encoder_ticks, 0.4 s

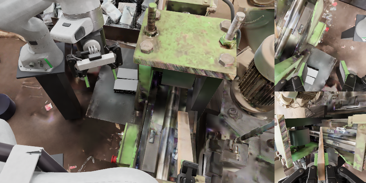R joints 20 -27 -46 -125 28 108 -8, 469 -406 442, 34 63 -69, -25 -65 -72, 13. L joints -55 -20 3 -128 -10 125 33, 294 -125 409, 6 -34 -94, -98 -18 0, 74. Camera 347 -490 974, 7 48 -87, 99 -14 0
2279,1742,1528,622,2370,3279,1960,13,1423,1816,2077,588,1936,3465,2421,74

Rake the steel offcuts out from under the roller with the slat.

2263,1699,1465,643,2399,3208,1920,0,1423,1816,2077,588,1936,3465,2421,75
